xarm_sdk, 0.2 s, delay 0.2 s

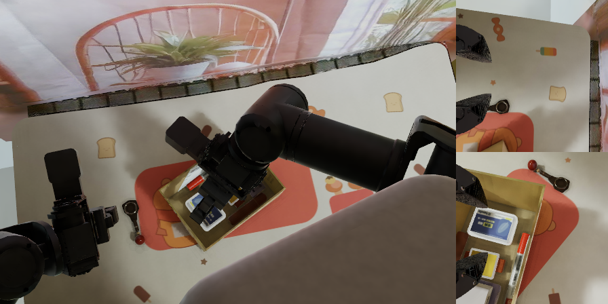R 301 55 60, -5 22 -97, 65 -73 -20, 66. L 307 284 126, 30 13 -95, 5 -99 -12, 47. Camera 148 48 1028, 25 -5 -97, -19 -98 0
right.set_servo_cartesian([301.3, 54.7, 60.4, -168.6, -6.0, 40.5])
right.set_gripper_position(611)
left.set_servo_cartesian([307.4, 284.0, 125.8, -172.5, -17.4, 0.5])
left.set_gripper_position(433)

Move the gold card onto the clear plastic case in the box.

right.set_servo_cartesian([307.7, 44.0, 66.8, -176.0, -7.3, 66.3])
right.set_gripper_position(606)
left.set_servo_cartesian([315.7, 311.5, 158.0, -169.2, -19.5, -3.7])
left.set_gripper_position(553)
